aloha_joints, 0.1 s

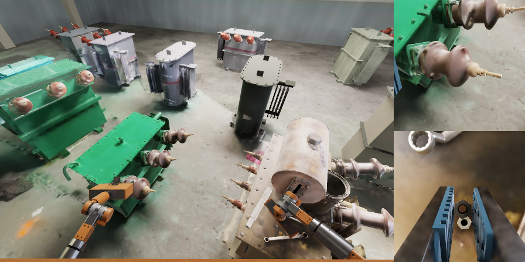R joints 119 -64 -139 -74 13 84 101, 378 -424 47, 19 -39 -90, -90 -44 1, 12. L joints -80 -87 103 -100 14 45 -20, 522 387 163, 73 0 -69, 1 -100 0, 88. Torso joints 490. Base. Camera 59 1 969, 73 0 -68, 0 -100 0
[-1.404, -1.523, 1.803, -1.749, 0.240, 0.793, -0.350, 1.00, 2.076, -1.117, -2.434, -1.300, 0.232, 1.461, 1.766, 0.14, 0.490, 0.000, 0.000, 0.000]

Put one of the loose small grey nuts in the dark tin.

[-1.404, -1.523, 1.803, -1.749, 0.240, 0.793, -0.350, 1.00, 2.076, -1.115, -2.433, -1.308, 0.233, 1.464, 1.765, 0.00, 0.490, 0.000, 0.000, 0.001]
